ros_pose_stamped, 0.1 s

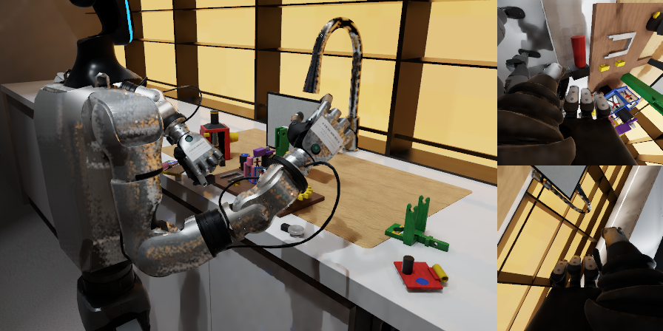R 302 -203 236, 56 79 25, -58 59 -57, 33, tips -7 -72 142, -6 -120 144, 3 -82 91, 19 -84 92, 32 -91 85. L 252 79 28, 13 14 -98, 17 -98 -12, 7, tips 0 91 134, 0 114 136, 6 89 85, 19 95 84, 32 100 78. Camera -221 -670 378, 60 73 -33, 77 -64 0
right_pose: {position: {x: 0.3021, y: -0.2025, z: 0.2355}, orientation: {x: -0.434, y: 0.431, z: 0.129, w: 0.780}}
right_gripper: {position: 0.0327}
right_thumb: {thumb_x: -0.0069, thumb_y: -0.0721, thumb_z: 0.1425}
right_index: {index_x: -0.0058, index_y: -0.1198, index_z: 0.1439}
right_middle: {middle_x: 0.0034, middle_y: -0.0822, middle_z: 0.0910}
right_ring: {ring_x: 0.0187, ring_y: -0.0841, ring_z: 0.0919}
right_little: {little_x: 0.0320, little_y: -0.0910, little_z: 0.0845}
left_pose: {position: {x: 0.2518, y: 0.0787, z: 0.0279}, orientation: {x: -0.992, y: -0.080, z: -0.069, w: 0.065}}
left_gripper: {position: 0.0069}
left_thumb: {thumb_x: 0.0000, thumb_y: 0.0915, thumb_z: 0.1339}
left_index: {index_x: 0.0000, index_y: 0.1140, index_z: 0.1361}
left_middle: {middle_x: 0.0058, middle_y: 0.0887, middle_z: 0.0852}
left_ring: {ring_x: 0.0189, ring_y: 0.0952, ring_z: 0.0845}
left_little: {little_x: 0.0323, little_y: 0.1000, little_z: 0.0783}

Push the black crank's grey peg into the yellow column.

right_pose: {position: {x: 0.2942, y: -0.1737, z: 0.2357}, orientation: {x: -0.496, y: 0.361, z: 0.096, w: 0.784}}
right_gripper: {position: 0.0303}
right_thumb: {thumb_x: -0.0069, thumb_y: -0.0722, thumb_z: 0.1425}
right_index: {index_x: -0.0057, index_y: -0.1196, index_z: 0.1438}
left_pose: {position: {x: 0.2494, y: 0.0577, z: 0.0522}, orientation: {x: -0.993, y: -0.109, z: -0.032, w: -0.016}}
left_gripper: {position: 0.0000}
left_middle: {middle_x: 0.0059, middle_y: 0.0887, middle_z: 0.0852}
left_ring: {ring_x: 0.0189, ring_y: 0.0952, ring_z: 0.0844}
